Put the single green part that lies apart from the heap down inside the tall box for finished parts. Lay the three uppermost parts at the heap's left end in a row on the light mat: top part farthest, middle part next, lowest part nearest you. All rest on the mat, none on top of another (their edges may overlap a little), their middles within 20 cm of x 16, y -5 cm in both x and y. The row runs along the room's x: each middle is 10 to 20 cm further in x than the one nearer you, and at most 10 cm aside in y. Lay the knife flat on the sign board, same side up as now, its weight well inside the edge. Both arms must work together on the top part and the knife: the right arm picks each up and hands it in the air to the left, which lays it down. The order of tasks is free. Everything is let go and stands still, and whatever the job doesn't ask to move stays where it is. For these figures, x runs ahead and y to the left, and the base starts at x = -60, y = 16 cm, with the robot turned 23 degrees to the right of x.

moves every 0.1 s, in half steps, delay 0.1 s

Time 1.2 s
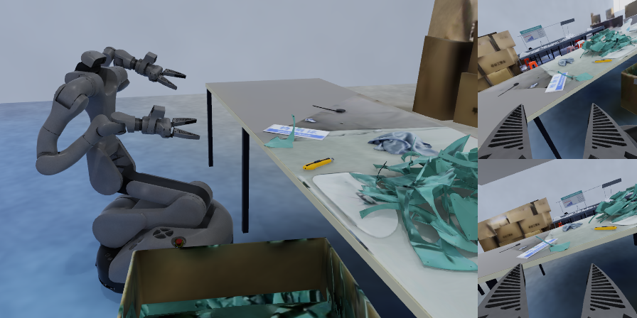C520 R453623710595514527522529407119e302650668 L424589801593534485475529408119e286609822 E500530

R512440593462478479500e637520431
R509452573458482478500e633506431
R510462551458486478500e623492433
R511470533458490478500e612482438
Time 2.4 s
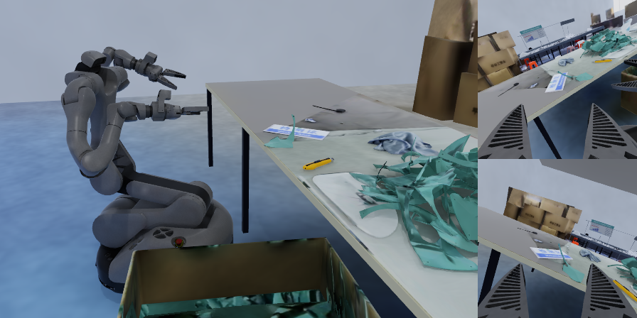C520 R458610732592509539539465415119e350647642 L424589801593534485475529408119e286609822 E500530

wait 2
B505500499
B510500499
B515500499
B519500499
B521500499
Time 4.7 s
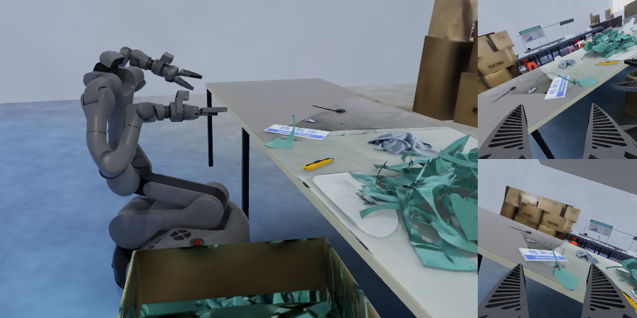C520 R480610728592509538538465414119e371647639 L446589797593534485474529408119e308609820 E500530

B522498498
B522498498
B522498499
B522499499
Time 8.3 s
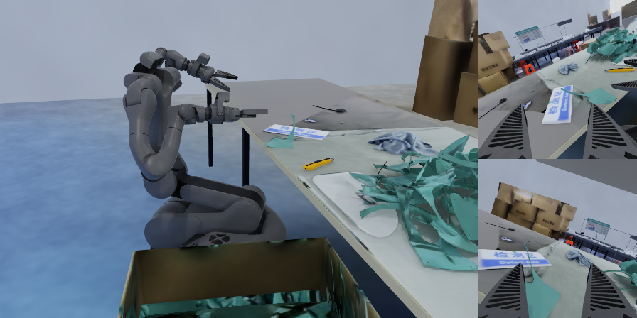C520 R524609718593509536536465414119e413647632 L492589789592534482472529408119e355609815 E500530

B522498498
B522498498
B522498498
B522499499
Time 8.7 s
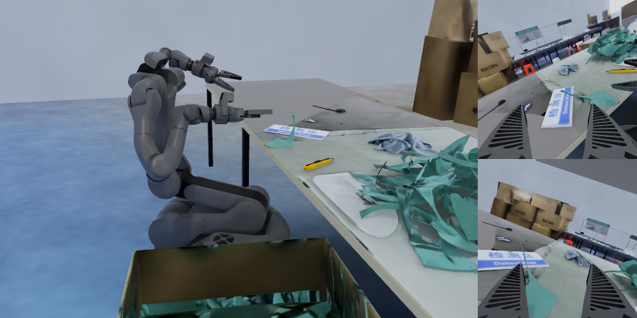C520 R530609717593509535536465413119e419647631 L498589787592534482472529409119e361609814 E500530

B522499499
B522499499
B522499498
B522499498
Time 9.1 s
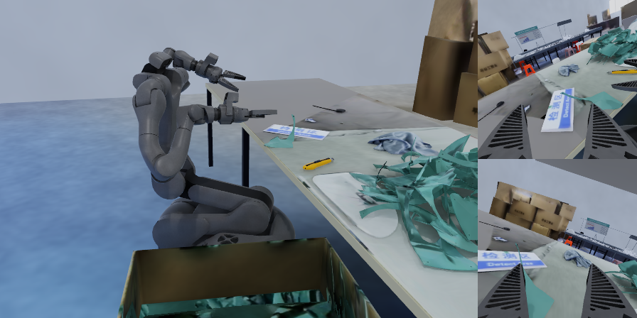C520 R534609716593509535536465413119e423647630 L503589786592534482471529409119e366609813 E500530

B522499498
B522499499
B522498499
B522498499
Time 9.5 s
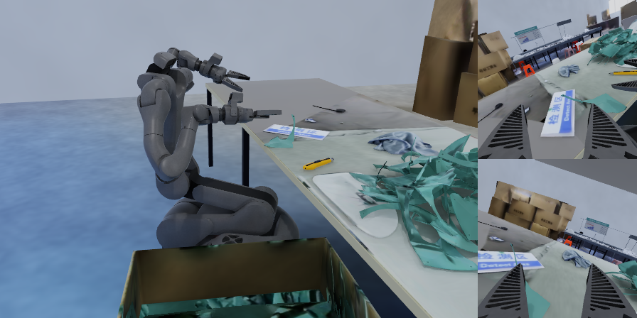C520 R539609715593509535536465413119e428647630 L508589785592534482471529409119e371609813 E500530

B522498498
B522499498
B522499499
B522499499
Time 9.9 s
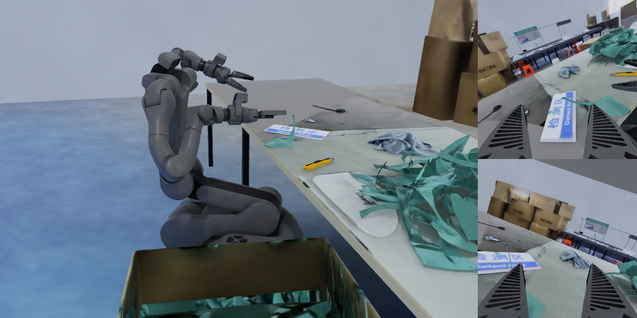C520 R545609713593509535535465413119e433647628 L514589784592534481471529409119e377609812 E500530

B522499498
B522499498
B522499498
B522499499
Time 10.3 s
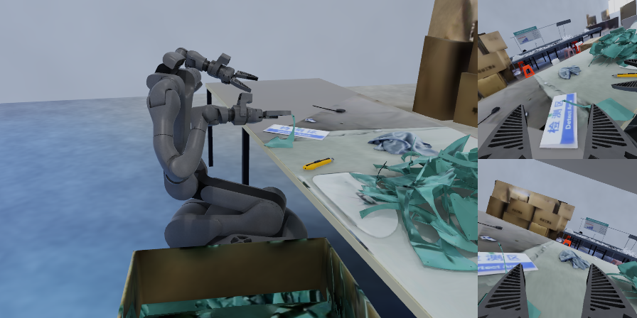C520 R550609712594509534535465413119e438647628 L519589783592534481471529409119e382609811 E500530

B522498499
B522498499
B522498498
B522499498
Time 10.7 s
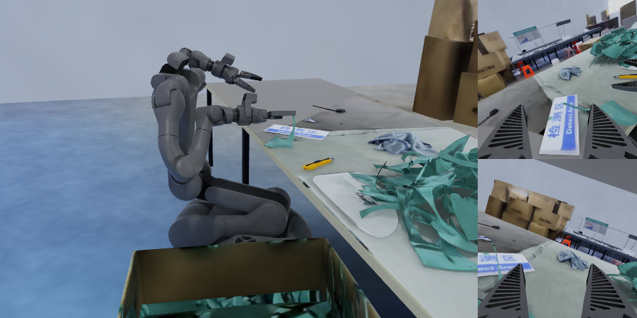C520 R555609711594509534535465413119e443647627 L524589782592534481470529409119e387609810 E500530

B522499498
B522499499
B522499499
B522499499
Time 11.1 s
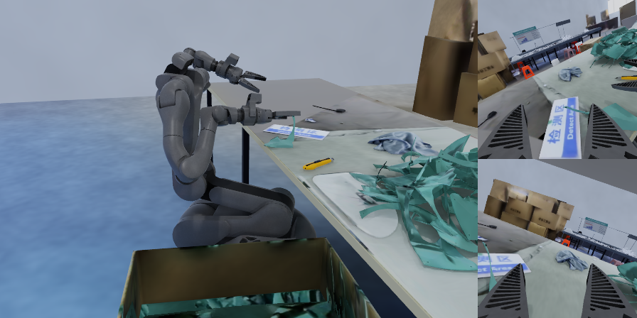C520 R560609710594509534535465413119e447647626 L529589781592534481470529409119e393609809 E500530

B522499498
B517499499
B512499499
B507499499
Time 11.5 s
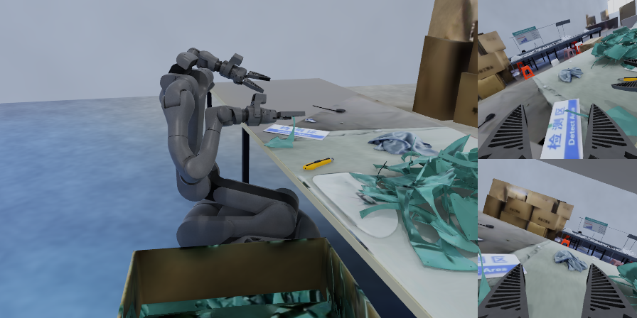C520 R564609709594509534534465413119e451647625 L534589780592534480470529409119e397609809 E500530

hold
hold
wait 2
R501500506500498502500e509500506
R506504521499494504500e524498509
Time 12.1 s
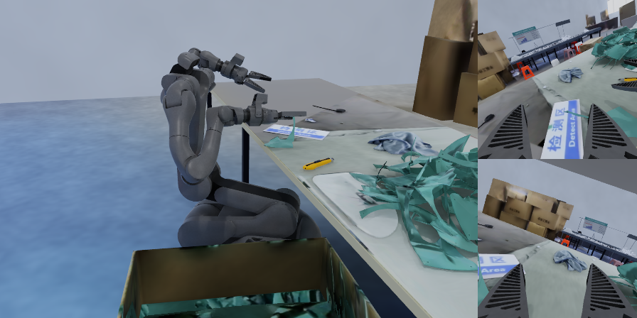C520 R566609708594509533534465413119e453647625 L535589779592534480470529409119e399609809 E500530

R515510542499490506500e545494509
R521516561498486509500e563486509
R523516579496482509500e580478512
R523512591494478511500e595466513
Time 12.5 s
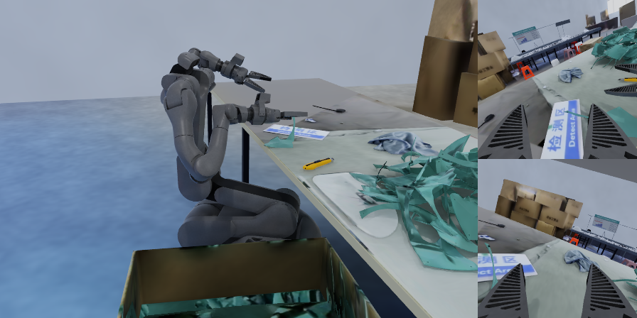C520 R567612717590513541543467416119e461646627 L535589779592534480470529409119e399609809 E500530

R519510600493474514500e605454515
R514506603490474512500e612440517
R505508603487472515500e614426519
R502504596483474516500e615410523
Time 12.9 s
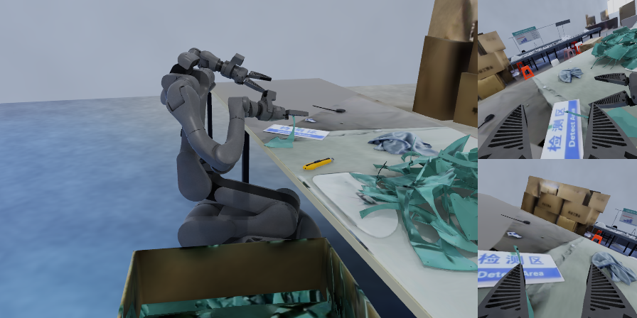C520 R568618741577528557564469429119e483635630 L535589779592534480470529409119e399609809 E500530

R496504587479476515500e610396526
R493502573476478513500e600386526
R491500555474482514500e587378527
R490500539474486514500e574374529
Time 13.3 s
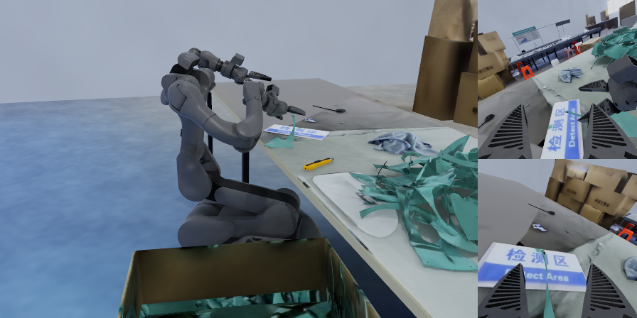C520 R565623758561547564579470447119e503616635 L535589779592534480470529409119e399609809 E500530

R495496524474492512500e559376528
R498492511475496509500e545380529
R502486502477498507500e532390528
R504486497481500506500e522404526
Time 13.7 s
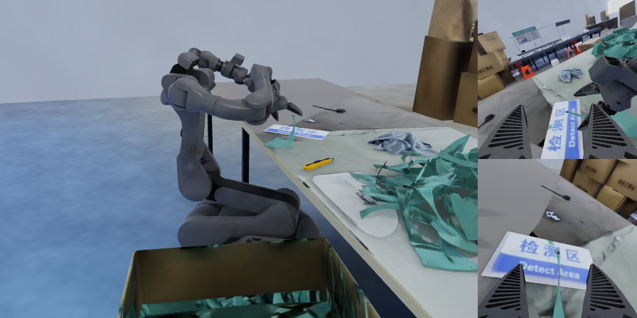C520 R562625762551564558586470458119e514593641 L535589779592534480470529409119e399609809 E500530

R503486493485502505500e513420522
R503488493488502502500e508440517
R505490497492502502500e504464511
R504494499e502484508
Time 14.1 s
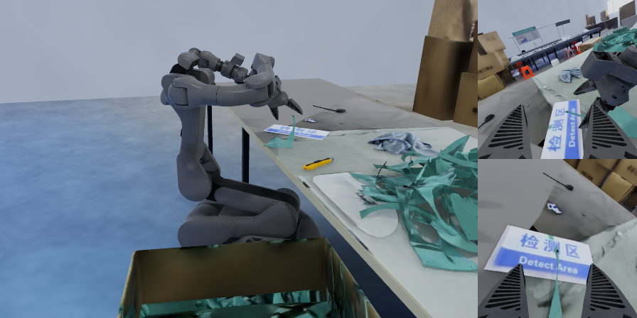C520 R562623761549571550586469460119e517579644 L535589779592534480470529409119e399609809 E500530

hold
R499504496
R499504496
R500504498
hold
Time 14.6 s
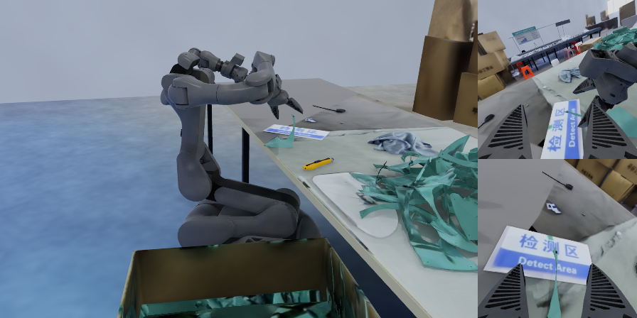C520 R562622761549572550586469460119e517577645 L535589779592534480470529409119e399609809 E500530

hold
hold
R510516510500500500460
R520530516500500500460
R514528516500500500460e500494500
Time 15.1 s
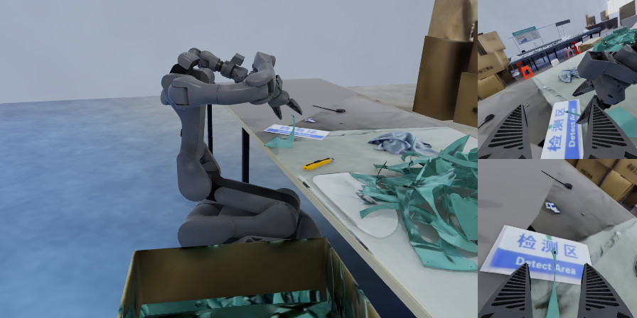C520 R564624762549572549586468460087e518577646 L535589779592534480470529409119e399609809 E500530

R509524514500500502475e500486498
R516506519504500497484
R515510515
R507512515
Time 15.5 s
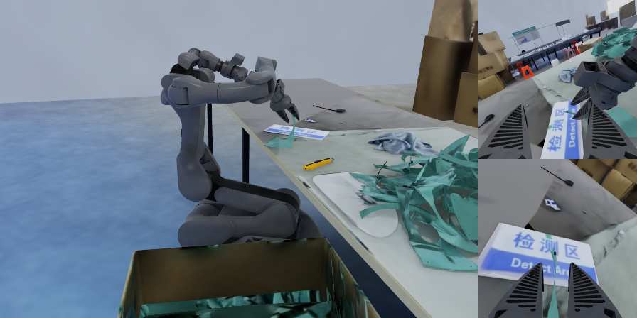C520 R566629764549572549586468460049e518577647 L535589779592534480470529409119e399609809 E500530

R507512513e500494502
R504510511e500492502
R510498510
R508502509
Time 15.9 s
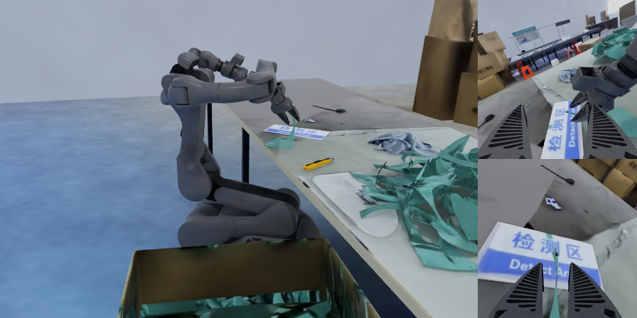C520 R567632765549572549586468460049e518577647 L535589779592534480470529409119e399609809 E500530

R506504509
R506506509
R504504507
R499502506
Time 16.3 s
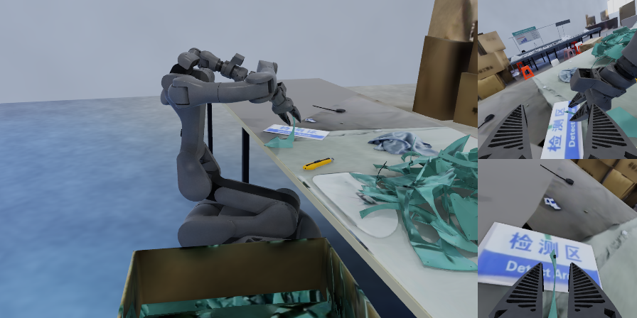C520 R569633766550572549586468460049e518578648 L535589779592534480470529409119e399609809 E500530

R499500504
R499500504
R499500504
R499500504
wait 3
R500500502500500500460
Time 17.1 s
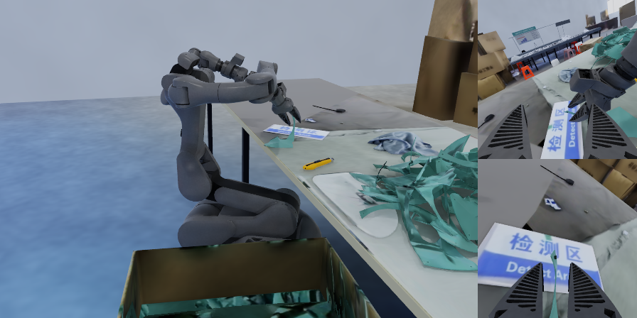C520 R569633767549572549586468460049e518578648 L535589779592534480470529409119e399609809 E500530

R500500502500500500460
R500500500500500500470
R502500500500500500494
R500500500500500500495
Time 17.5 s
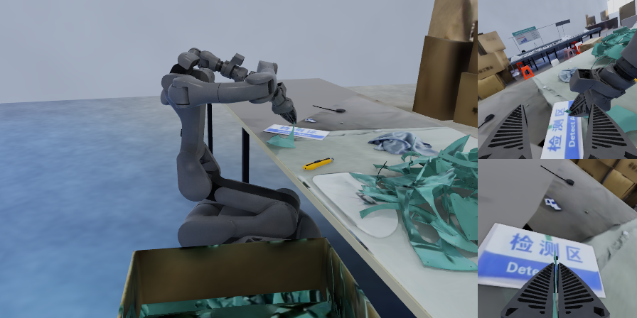C520 R569633767549572549586468460005e518578648 L535589779592534480470529409119e399609809 E500530

R502500500500500500495
R500500500500500500495
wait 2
R500472498
R500446498
R504416499
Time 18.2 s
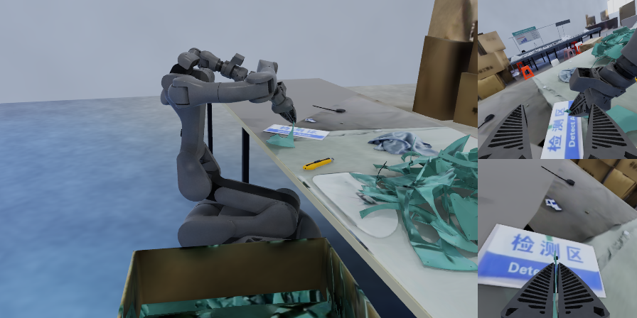C520 R568631767549572550586469460004e518576649 L535589779592534480470529409119e399609809 E500530

R504404499
R502436500
R502476500e498470498
R496496501e497482496
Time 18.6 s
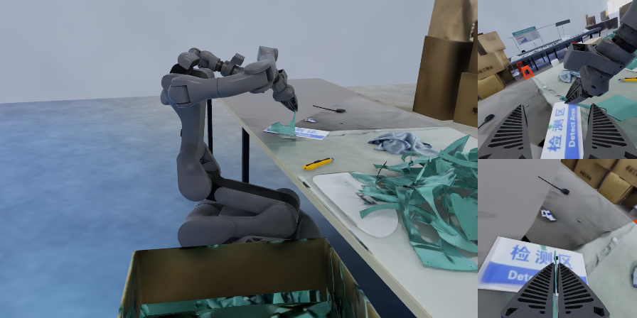C520 R569617767549572550586469460004e518568650 L535589779592534480470529409119e399609809 E500530

R498494500
R498496500
hold
hold
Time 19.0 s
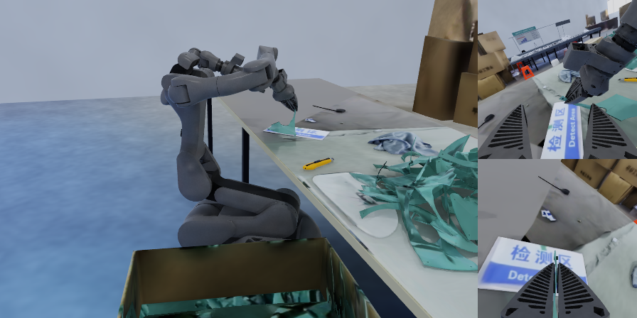C520 R569617767549571550586468460004e517566650 L535589779592534480470529409119e399609809 E500530

hold
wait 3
R498498500500500502495e500502498
R497492505505500505495e501508496
R498482509512502510496e502520491
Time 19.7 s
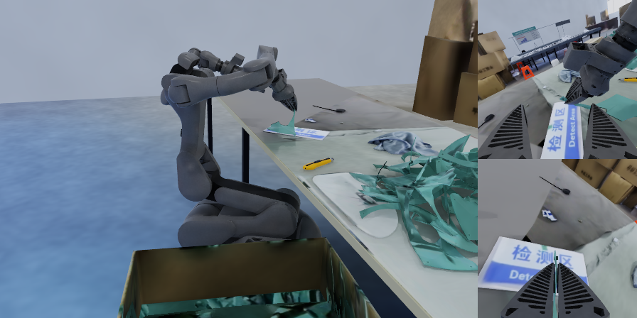C520 R569616767549572550586469460004e517566649 L535589779592534480470529409119e399609809 E500530

R498474511519502514495e501534485
R498470509525504519496e502544481
R505462503530506524495e499554478
R509456496536506527495e496564472
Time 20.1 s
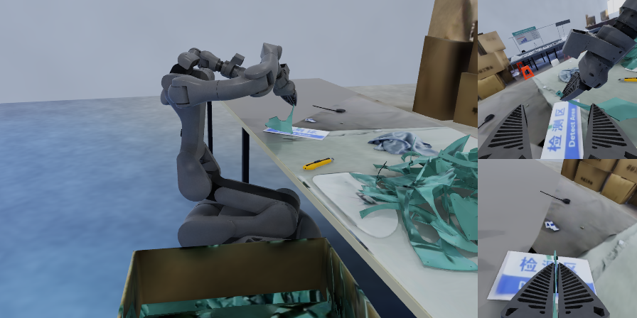C520 R568610770544569558588481456004e518570647 L535589779592534480470529409119e399609809 E500530

R519452484539508529496e493572467
R534448466543512532496e489578466
R546448445546514533496e482586463
R557456421548516535496e475590458
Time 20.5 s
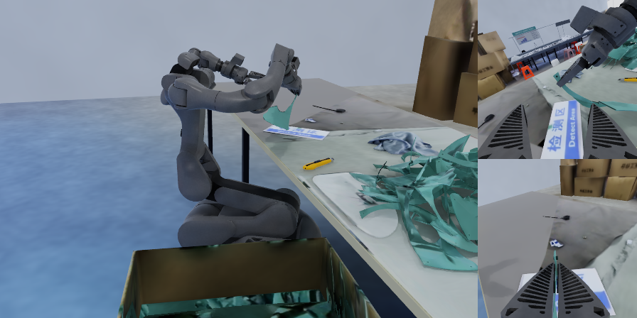C520 R572595767534555577586515451004e516585640 L535589779592534480470529409119e399609809 E500530

R568466396548518535496e466594454
R578478367550522532495e455596452
R581494340550526532496e445598450
R579516314547528531496e434596449
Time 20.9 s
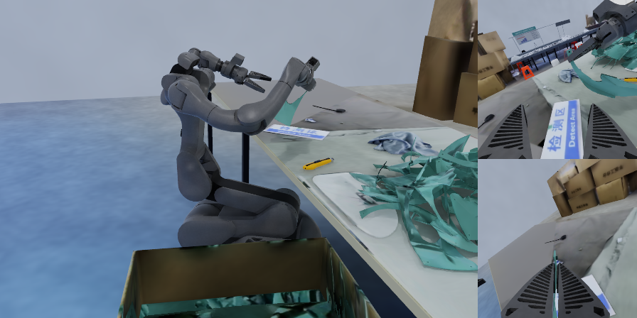C520 R584583749535534587575546452004e510600633 L535589779592534480470529409119e399609809 E500530

R572534291545530529495e423590447
R558552271543532528495e413586447
R541568256540534524496e403580447
R520580248535536521495e395570449
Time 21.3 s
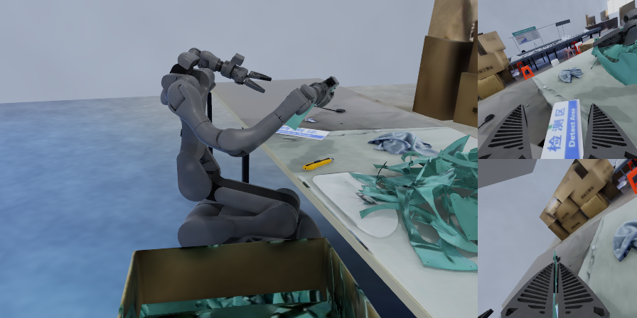C520 R599583701551509585553575460004e494618621 L535589779592534480470529409119e399609809 E500530

R497586245528538519495e389558450
R471584248524536515495e383546451
R449580259519536514496e384532453
R434570273515534511495e383520457
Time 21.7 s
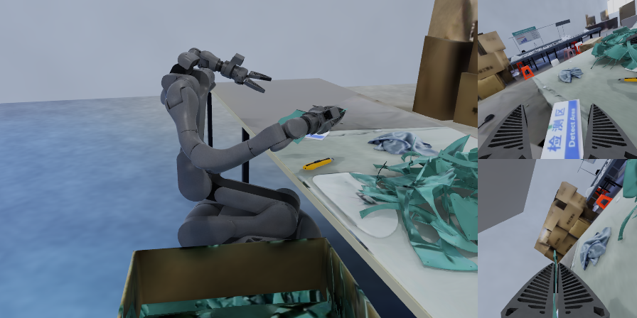C520 R598593648572497569537587466004e473628610 L535589779592534480470529409119e399609809 E500530

R417556293510532508496e387508460
R410540308506530507496e394496463
R406526334501524506495e401484466
R404508357499522504495e409476468
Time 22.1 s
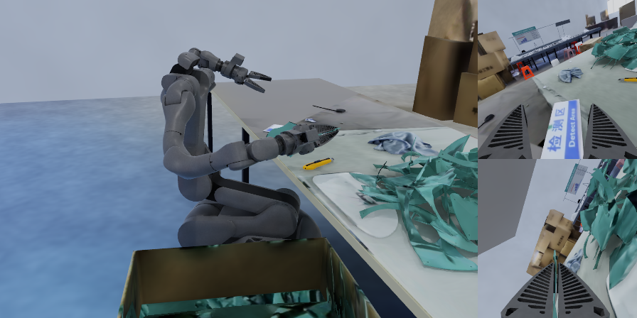C520 R584598610585494553528589465004e454630603 L535589779592534480470529409119e399609809 E500530

R409496378496520503496e417472475
R416488403496514503496e428470478
R426480422494512501496e439466480
R436472440494510499496e448468484
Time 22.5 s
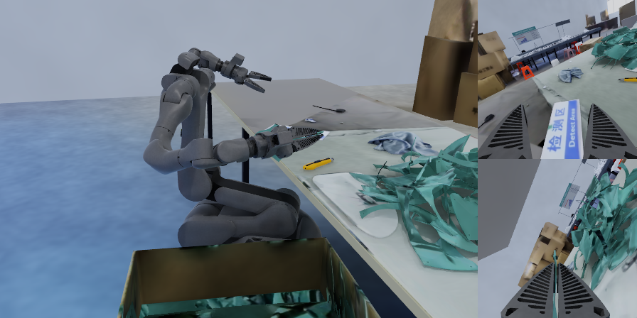C520 R564592582592494540523588459004e437623597 L535589779592534480470529409119e399609809 E500530

R447474454494508501496e456470487
R458474464496506501496e467470489
R466480476496502501496e476476491
R476488485e482482494
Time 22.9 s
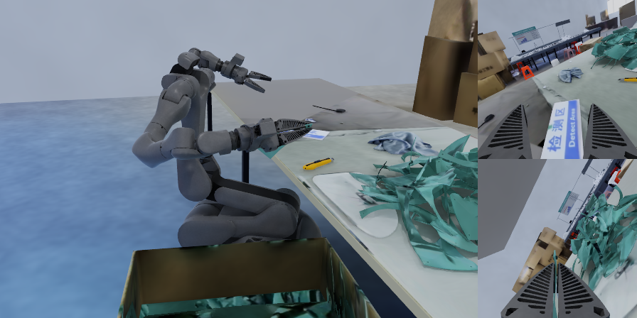C520 R554584573593494535523586454004e429617594 L535589779592534480470529409119e399609809 E500530

R485496489498502502496e487490497
R492502493e492498500
R498506498
R498504498
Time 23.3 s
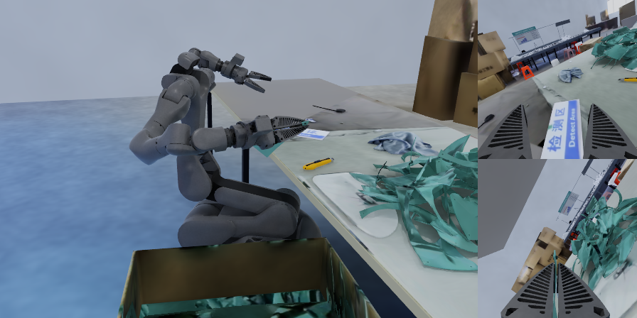C520 R552582572593495535522586453004e428615593 L535589779592534480470529409119e399609809 E500530

R497504497
R499504496
R499504496
R499502496
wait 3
R503510493498502500496e500502502
R512538479497506507496e500506502
R523576462495512513496e501508504
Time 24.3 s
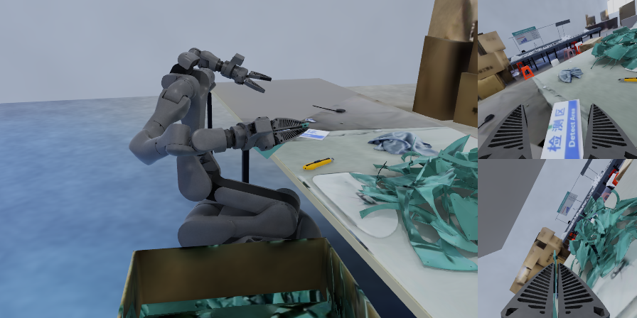C520 R552585571594496534520586452004e427616594 L535589779592534480470529409119e399609809 E500530

R533618442492518522496e501512506
R533652425489522527496e502516508
R525682413484524532496e502518510
R512702403481526537496e501520512
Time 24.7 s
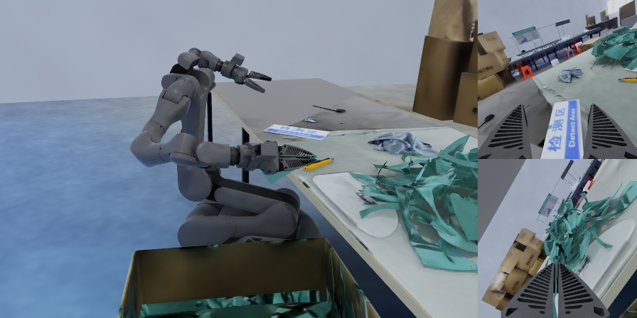C520 R558606560597511523503584446004e427618595 L535589779592534480470529409119e399609809 E500530

R497716398476526540496e501522512
R478722394470524541496e499524515
R458718397464522542496e497526517
R442708400460518543496e496528519
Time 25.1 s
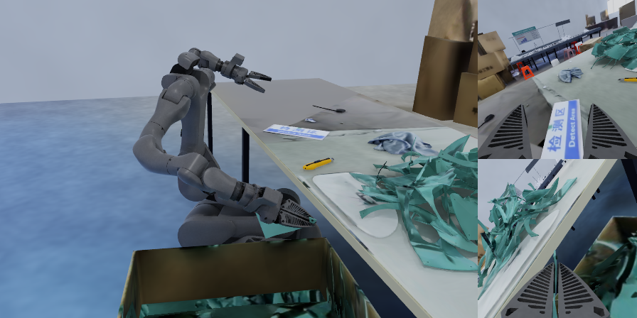C520 R555658537589545497465565433004e427623598 L535589779592534480470529409119e399609809 E500530

R430694411458512542496e496528519
R425672418455506540496e496526519
R426648430453500539496e494526520
R433622443452494535496e494524520
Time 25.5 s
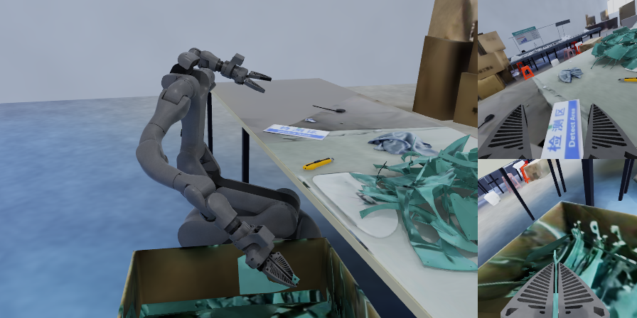C520 R542695520572565476445532423004e426627601 L535589779592534480470529409119e399609809 E500530

R446600458454488532496e494522520
R455584473457482529496e494520520
R471566488460478525496e494518518
R485552499465478520496e494516518
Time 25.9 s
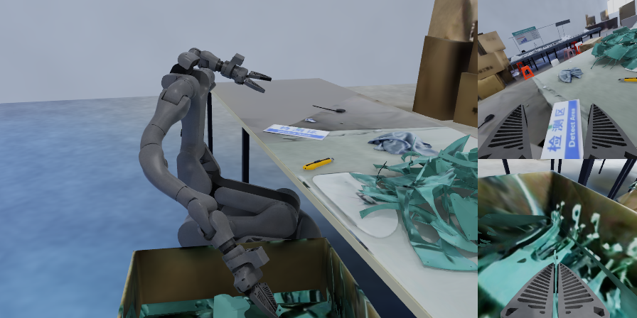C520 R527720510557570457452486414004e424632605 L535589779592534480470529409119e399609809 E500530

R496542509469478517496e495514515
R501534516474478514496e497512513
R506526519480480510496e496510511
R508520517487486507496e497506507
